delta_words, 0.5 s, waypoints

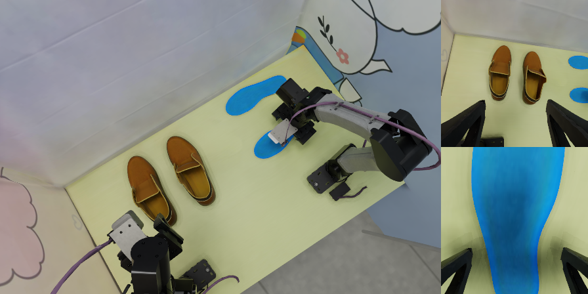R 233 1022 230, -9 99 -8, -69 -1 73, 89. L -151 676 -67, -25 79 56, 79 -17 59, 60. Camera 1051, 0 99 16, 100 0 0

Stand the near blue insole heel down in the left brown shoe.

R left 2 down 17 away 3 tipaway 0 open 1 L right 0 close 1
